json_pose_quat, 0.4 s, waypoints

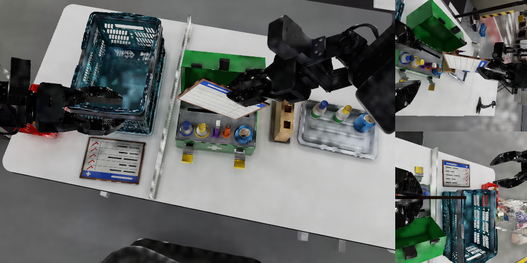R 456 -30 306, 0 70 -71, 100 1 0, 5. L 385 209 287, 25 -86 -44, -95 -30 4, 45. Camera 149 3 913, 33 5 -94, 15 -99 0
{"right": {"position": [0.456, -0.030, 0.306], "rotation": [0.269, -0.652, -0.656, -0.269], "gripper": 0.005}, "left": {"position": [0.385, 0.209, 0.287], "rotation": [0.327, 0.690, -0.492, 0.418], "gripper": 0.045}}

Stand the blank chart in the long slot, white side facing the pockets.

{"right": {"position": [0.503, -0.003, 0.266], "rotation": [0.105, -0.686, -0.713, -0.106], "gripper": 0.000}, "left": {"position": [0.379, 0.222, 0.259], "rotation": [0.234, 0.757, -0.500, 0.349]}}
